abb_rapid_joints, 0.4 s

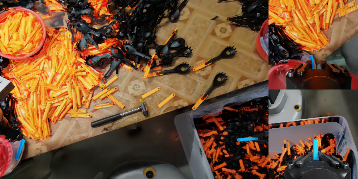R joints -1 28 -80 62 19 29 -44, 352 -406 -109, -7 43 -90, 98 19 1, 13. L joints -68 -66 160 -92 -116 39 26, 365 436 111, -26 13 -96, -44 -90 0, 23. Camera 407 82 736, 17 0 -99, 1 -100 0
T_ROB_R: MoveAbsJ [-0.8,27.8,-80.0,62.0,19.4,29.1,-44.2], vmax, fine, tool0;
T_ROB_R: g_MoveTo 13.0;
T_ROB_L: MoveAbsJ [-68.3,-66.0,159.6,-92.0,-115.5,39.4,25.8], vmax, fine, tool0;
T_ROB_L: g_MoveTo 23.0;

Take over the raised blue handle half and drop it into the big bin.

T_ROB_R: MoveAbsJ [-14.4,44.6,-80.6,33.6,22.2,40.4,-37.7], vmax, fine, tool0;
T_ROB_R: g_MoveTo 0.0;
T_ROB_L: MoveAbsJ [-62.9,-62.9,160.3,-90.6,-115.1,35.2,22.9], vmax, fine, tool0;
T_ROB_L: g_MoveTo 21.9;
